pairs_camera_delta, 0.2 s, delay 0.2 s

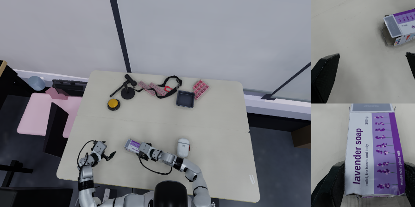R -94 273 1077, -74 -4 67, 41 -82 40, 58. L -258 245 1008, 49 -27 83, 77 57 -28, 81. Camera 1116, 0 -42 -91

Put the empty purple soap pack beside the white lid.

R: position x=-4 y=+4 z=-2 rotation rx=+0.5 ry=-0.1 rz=-1.1 grip=+24 | L: position x=+0 y=+0 z=+0 grip=+1
